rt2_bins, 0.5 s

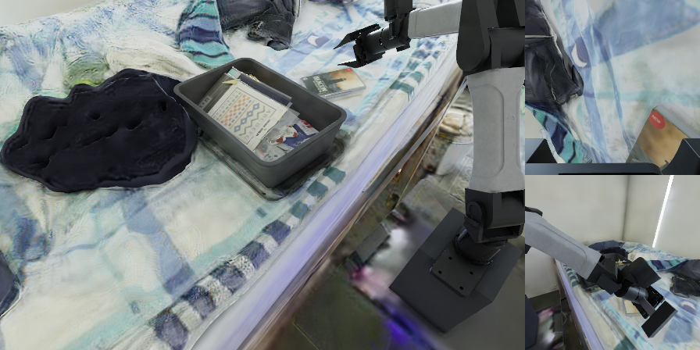R 544 -269 115, 78 -13 -62, -61 11 -79, 43. Camera 63 497 612, 47 -45 -76, -69 -73 0

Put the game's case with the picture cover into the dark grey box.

0 130 128 97 128 128 128 104
